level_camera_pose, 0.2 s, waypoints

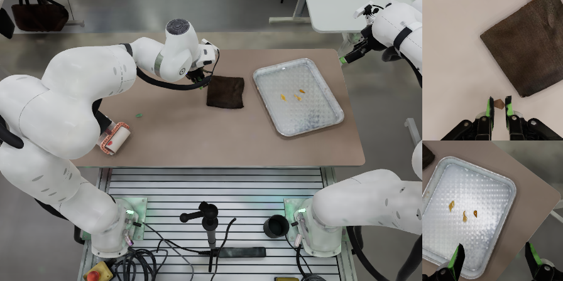R 494 738 680, -30 90 32, 74 0 67, 87. L -57 884 659, 13 98 14, 82 -2 -58, 19. Camera 971, -1 91 42, 100 1 0
R623684420470590532574500567087 L486721415513598514582498442019

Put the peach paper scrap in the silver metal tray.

L494721416514598515581498441000
